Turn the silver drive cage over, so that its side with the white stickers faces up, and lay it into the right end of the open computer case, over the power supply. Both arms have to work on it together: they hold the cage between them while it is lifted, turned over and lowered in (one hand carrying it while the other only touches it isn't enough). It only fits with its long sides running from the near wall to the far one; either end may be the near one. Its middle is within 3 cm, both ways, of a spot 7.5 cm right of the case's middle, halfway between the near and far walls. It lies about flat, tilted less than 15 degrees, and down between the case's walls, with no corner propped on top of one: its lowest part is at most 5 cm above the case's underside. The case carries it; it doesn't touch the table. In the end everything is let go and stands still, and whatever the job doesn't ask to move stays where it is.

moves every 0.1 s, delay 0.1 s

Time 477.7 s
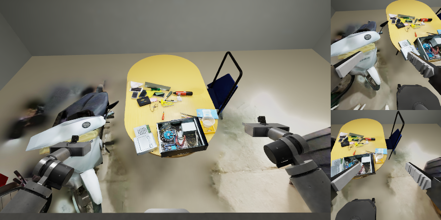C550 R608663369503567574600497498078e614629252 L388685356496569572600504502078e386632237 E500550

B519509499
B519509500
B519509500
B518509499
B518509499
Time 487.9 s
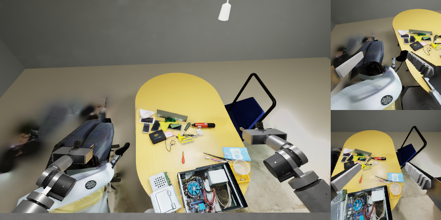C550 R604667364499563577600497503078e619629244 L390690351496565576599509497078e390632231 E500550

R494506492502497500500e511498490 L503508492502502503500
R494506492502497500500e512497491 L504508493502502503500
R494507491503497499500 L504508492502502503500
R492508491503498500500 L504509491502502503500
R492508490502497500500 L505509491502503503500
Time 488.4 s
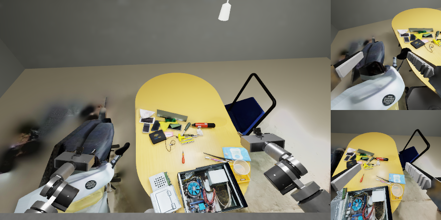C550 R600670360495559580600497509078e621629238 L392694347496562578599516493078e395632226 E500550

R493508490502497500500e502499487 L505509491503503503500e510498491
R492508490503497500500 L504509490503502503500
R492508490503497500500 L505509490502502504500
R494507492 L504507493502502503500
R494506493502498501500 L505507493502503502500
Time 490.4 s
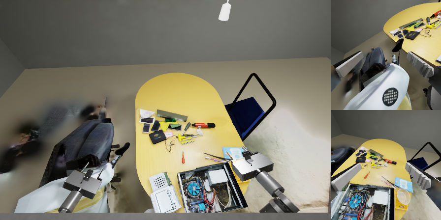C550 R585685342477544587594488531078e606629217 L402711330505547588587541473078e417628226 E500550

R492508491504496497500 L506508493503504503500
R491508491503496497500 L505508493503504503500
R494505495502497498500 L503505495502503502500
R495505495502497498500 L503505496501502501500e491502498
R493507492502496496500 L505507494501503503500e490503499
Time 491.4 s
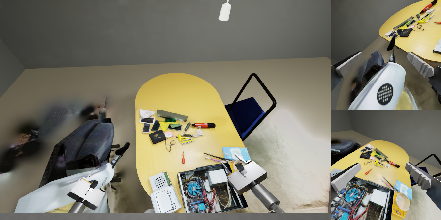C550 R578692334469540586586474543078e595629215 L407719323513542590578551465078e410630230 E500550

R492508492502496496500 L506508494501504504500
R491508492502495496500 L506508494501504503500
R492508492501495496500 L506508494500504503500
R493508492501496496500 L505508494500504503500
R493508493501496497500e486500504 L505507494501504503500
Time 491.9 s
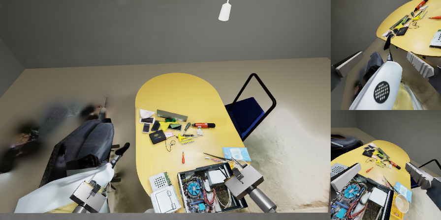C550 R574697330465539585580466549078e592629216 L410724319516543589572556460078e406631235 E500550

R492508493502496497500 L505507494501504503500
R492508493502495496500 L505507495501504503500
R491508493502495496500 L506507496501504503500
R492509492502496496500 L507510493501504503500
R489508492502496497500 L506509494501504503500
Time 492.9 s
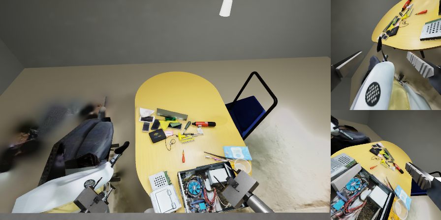C550 R566699322456540580566453559078e578627219 L417726313525541588558566452078e402631239 E500550

R491512491503496496500 L506513487500505505500
R492511492502496496500 L507511491500504503500
R492511491502496496500 L508512491500504504500
R492510492503496497500e504520484 L508509494501504503500e505520471
R492513491503496497500e504523484 L508512491501504503500e503522470
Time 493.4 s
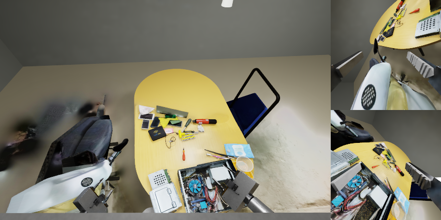C550 R562693318452540578557446562078e579625212 L420720309529542586550570449078e408629222 E500550

R492512492503496496500e504521485 L508512491501504503500e503520475
R492512492503496496500 L507512492501504503500
R493511492502496497500 L507511492501504503500
R493511492502496497500 L508511492501504503500
R492510492503496496500 L508508494501504503500
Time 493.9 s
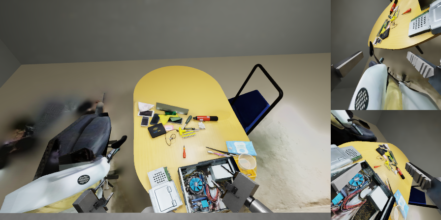C550 R558688314449539576549440564078e580624206 L424715305533542585542574447078e409627211 E500550

R491513491503495496500 L508511493501504503500
R492512492503495497500 L508512492501504503500e493519480
R492512492503496497500 L508512492501504503500e490518482
R492511492502496497500e514518487 L507511492501504503500
R492511492502496497500e518517487 L507511493501504503500
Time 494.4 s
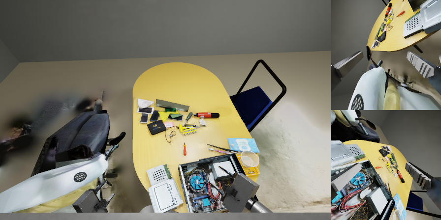C550 R553681310445539574539434564078e581621201 L429707302537542583534577446078e407624203 E500550

R493512491502495496500 L508510493501504503500
R493512492503495496500 L509511493501504503500
R492510493504496497500e514521488 L508509495502504503500e490519484
R492512492503496497500e519523487 L508511494501504503500e487521483
R492513491503496497500 L508511493501504503500
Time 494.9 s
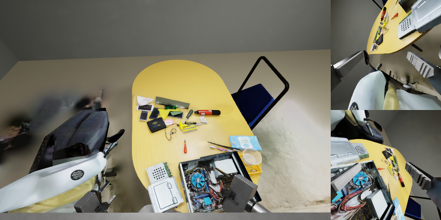C550 R549677306441539571530429564078e588619197 L433703299540542581525581446078e405622198 E500550

R496509494502497498500 L505508495501503502500
R496508495502497498500e512508498 L505508495501502501500e496507498
R493508494502496497500e516512496 L507507495501503502500e495510494
R492513492502496497500e513516495 L508511493501504503500e495514492
R492510493503496497500 L508508495502504503500
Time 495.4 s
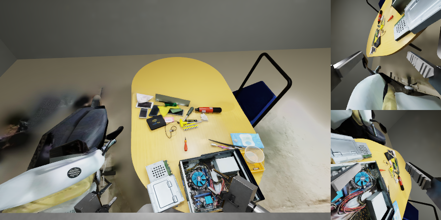C550 R546673303438539568522425563078e594618193 L437698297543542580518583447078e402620193 E500550

R493512492504496497500 L508511494501504503500
R493512492503496497500e518516497 L508511494501504503500
R495509495502497498500e520509501 L505508496501503502500e498507498
R496507496502497498500 L505505497501503502500
R494511494502496498500e509515498 L508509494501503503500e495513494
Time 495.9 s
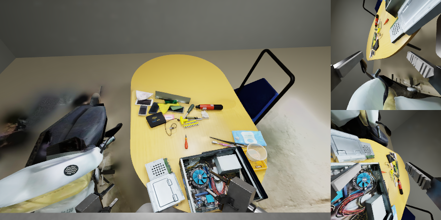C550 R542669300436539566514421560078e602617192 L441694294547542578510585448078e400618189 E500550

R492510493503496497500 L509509494502504503500
R492512492503496497500 L508512493502504502500
R492511493504496497500 L508508495502504502500
R493513493504496497500e519517503 L509510494501504503500
R496509495502497499500e521508506 L506508496501502502500
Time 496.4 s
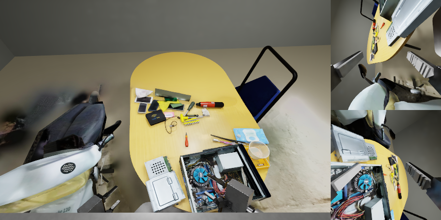C550 R538667296433540563505418557078e606617192 L445691292550542576502587450078e398617187 E500550

R496507495502497499500 L505506497501502502500
R493511494503496498500e511509505 L508510495501504502500e499508501
R492510493504496497500 L509509495502504502500
R492512493503496497500e517510509 L509511494502504503500e497509501
R492511493504496498500 L509508495502504503500e492512498
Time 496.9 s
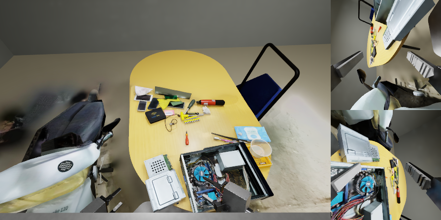C550 R535665293431539560498415553078e615617194 L449689289553542574496588453078e399616186 E500550

R493513493503495497500e515511511 L509510494502504502500e497509500
R496509496502497498500 L506508496501503502500
R496506497502497498500e509507507 L506505497501502501500
R493508494503496498500 L508507496502503502500
R493511494504496498500 L509510495502504503500
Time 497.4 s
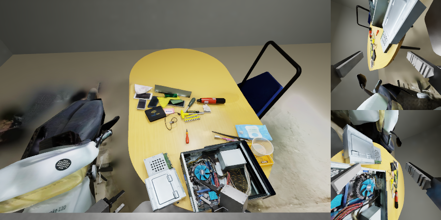C550 R532664290428540557491413549078e623618199 L453688287555542572489589456078e397616186 E500550

R492511494504496498500e518512517 L509508496502504503500
R492513493504496498500e520516520 L509511495502504502500
R494511494504496498500 L509509495502504502500
R495509496502497498500 L506508496501503502500
R495507496502497498500 L506505497501503502500
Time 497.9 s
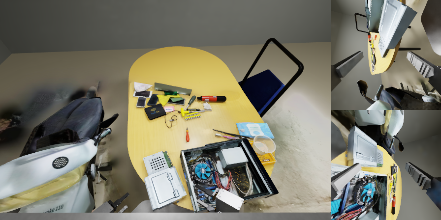C550 R528664287426539554484411543078e630619207 L458686285558542569482590460078e397615185 E500550

R493509494503496498500e524503541 L509507496502503502500
R492510494504496498500e524503545 L510508496502503502500
R496512496506495496500 L509508496502504502500
R493510494504495498500 L509508496502504502500
R493510495504495498500 L510508496502504502500
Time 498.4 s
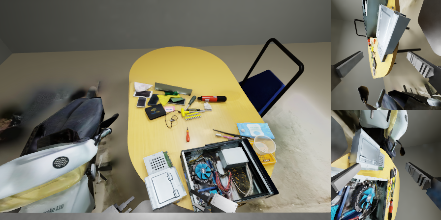C550 R524669284423539551478409536078e636620220 L462690282561542567476590464078e399616187 E500550

R495507497503497498500e496501504 L507506497502502502500
R494507496502498498500e493502499 L506506497
R492510494503498498500 L509507497500501500500e502502505
R492511495503498498500 L510508497501502500500e501503506
R492510495504497498500 L509508496
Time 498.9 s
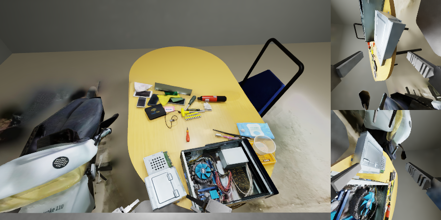C550 R520674281422539549472408529078e634622225 L467694280563542565472591468078e403618189 E500550

R492510494504497498500 L510508496500501501500
R492510494503498498500e492502502 L510508497
R492509494503498498500 L509507497501501501500
R494506496502498499500 L506505498
R495506497 L506505498e500502505
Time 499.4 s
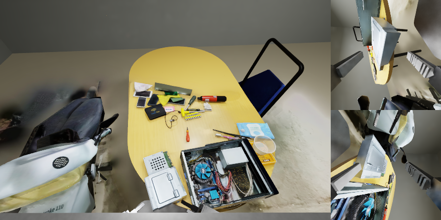C550 R516679278421539548468408523078e631624227 L472698278564543564470590469078e406619191 E500550

R495507497 L507506498e500502505
R495507496501500500500 L506506498
R495506497 L506505498
R495506497 L506504498
R496506497 L505504498
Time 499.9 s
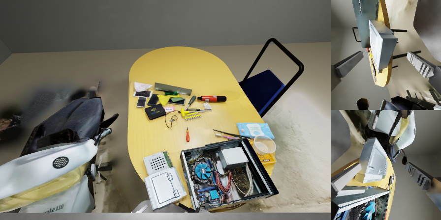C550 R514682277421539548468408522078e629625229 L475700277564543564470590470078e408619192 E500550

R497505498 L504503499
R497504498 L504503499e497502504
R497503498501500499500 L504503499e496503505
R497503498 L503503499
R497503498 L502503499
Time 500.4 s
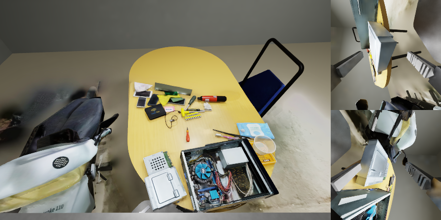C550 R512684276421539548467408521078e627626229 L477702277563543565470590470078e409620194 E500550

R498503499 L502503499
R498503499 L502502499
R498503499 L502502499
R498502499 L502502500
R499502499 L502501500e495502504
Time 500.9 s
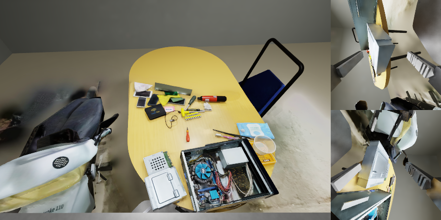C550 R511686275422539548467408521078e625626229 L478703276564543564470590470078e410620194 E500550

R499502499 L502501500e494502504
R499502499 L501502499
R498502499 L502502499
R498502499 L502502499
R499502499 L502502500
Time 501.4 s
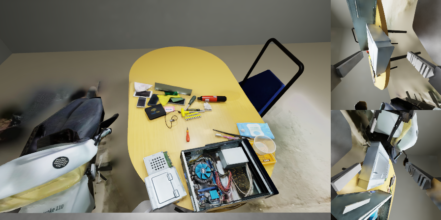C550 R511687274422539548467408521078e624626229 L479704276564543564470590469078e409621195 E500550

R499502499 L501502500
R498502499 L501501500e495502504
R498501500 L502501500e495502504
R499501500 L501502499
hold
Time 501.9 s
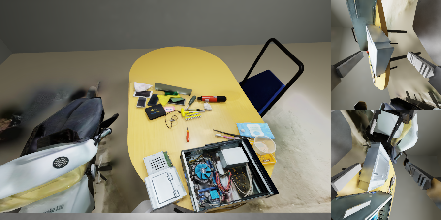C550 R510687274422539548467408521078e623627229 L480704276563543565470590469078e408622196 E500550

hold
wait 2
R500504500 L503503504
R499507501500499500500 L507506508
R499507502 L508507511
R499507502 L507508511
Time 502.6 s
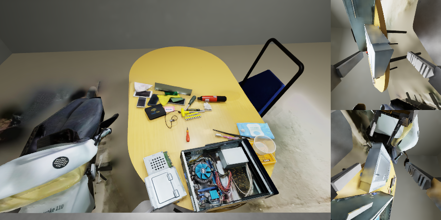C550 R510689274421539548467408521078e622627231 L482706277564543564470590469078e409623199 E500550

R499507501 L508505511
R499506501 L509503511e501506512
R499506501 L509503510e500506513
R499506501 L508503509
R499504501 L505501506
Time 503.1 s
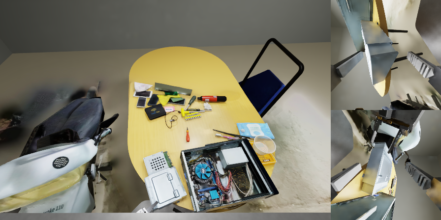C550 R509693275421539548467408521078e621628234 L486709283563543565470590470078e412626205 E500550

R499502501 L505500506
R500502501 L507501507
R500503500 L507501507
R499503500 L506500507
R499502501 L506500506
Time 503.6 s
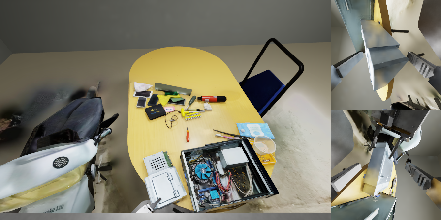C550 R509694275421539548467408521078e620628235 L489709286563542565470591470078e414626209 E500550

R500502501 L505501505e498504507
L504501504e496504506
R500501500500499500500 L503501503
R500501500 L503500504
R500502500 L503500504
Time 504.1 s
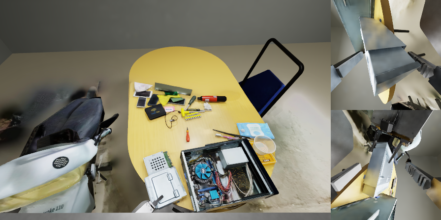C550 R509694275421539547467408520078e619628236 L491709289563543565470590469078e414627211 E500550

L503500503
L503501502
R500501500 L503501503
L503500503
R500501500 L502500502e495503504
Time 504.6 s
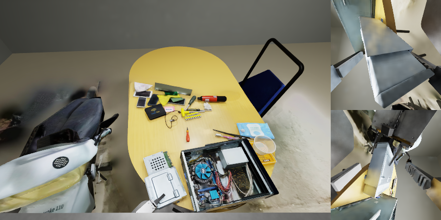C550 R509695275421539547467408520078e619628236 L493709290563543565470590470078e416628213 E500550

L501500502e494504505
R499501501 L501501501
L502501501
L502500502
L502500502
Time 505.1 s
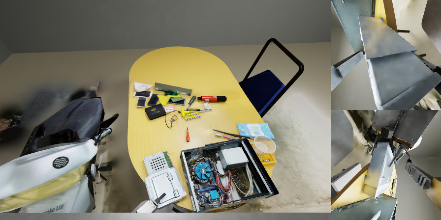C550 R509695275421539547467408520078e619628236 L494709291563543565470590469078e415628215 E500550

R500501500 L501500502
L501500502
R500501500 L502501502
L502501502e496503505
R500501500 L502500502e495503505
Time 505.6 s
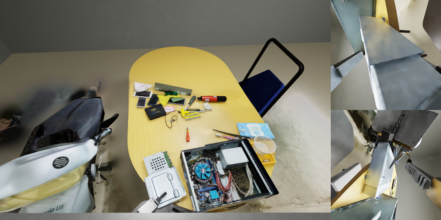C550 R509696275421539547467408520078e619628236 L495709292563543565470590469078e415628216 E500550

hold
L500500500500500500460
L500501500500500500460
L500501500500500500460
L500500500500500500460
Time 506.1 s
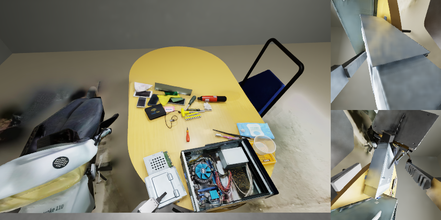C550 R509696275421539547467408520078e619628236 L495709293563542565471591470064e414629217 E500550

L500500500500500500460
hold
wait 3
R500504500 L499501494500501500490
R500507500 L497501488
R500507500 L496501486
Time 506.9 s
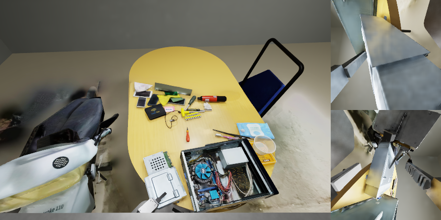C550 R509697275421539547467408521078e618628237 L495708292563542565470591470064e413629216 E500550

R499504500 L498501489
R499505501 L495501491499504500490
R498507501 L491501490499506500490e475505500
R498508501 L489501489500506500490
R498505501 L493501493500503500490
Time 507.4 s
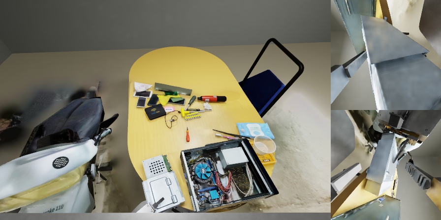C550 R508700276421539547467408521078e615629238 L492708286567542561469591472063e406630214 E500550

R497504501 L492502496500505500490
R497506502500501500500 L489501497500508500490
R497505502 L488501498500508501490
R496504501 L488502499500508501490
R496505502 L487502500500509500490
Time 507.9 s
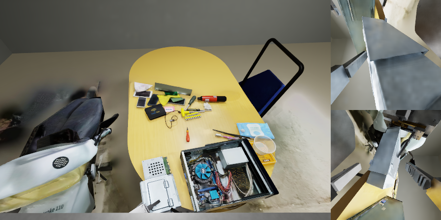C550 R507703276421539548467408521078e612629239 L487708285574542553467591475062e395632218 E500550

R497503502 L489501500500507500490
R496503502 L489501502501507501490
R496504502 L488501503500509501490
R496502502 L490501503500508501490
R496502502 L489502503501508501490
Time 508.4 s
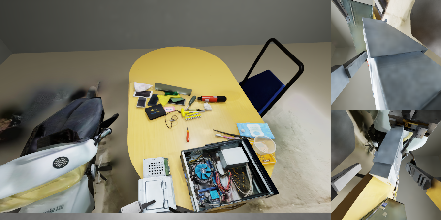C550 R505705277421539548467408521078e608630241 L482708285581542542463591480062e382632229 E500550

R495503503 L488501504500509500490
R496503502 L489502504500507500490
R496502502 L490501505501507501490e491497516
R496503502 L490501505501508500490e492496518
R496502502 L491501505501507501490
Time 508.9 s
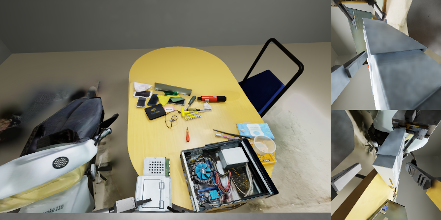C550 R503706278421539548467408521078e605630241 L477708287586541530461591485062e374630242 E500550

R496501502 L492501506501506501490
R497502502 L492501505500507500490
R497502502 L492501505500507500490
R497501502 L493501505501505501490
R497501501 L495501504501504501490
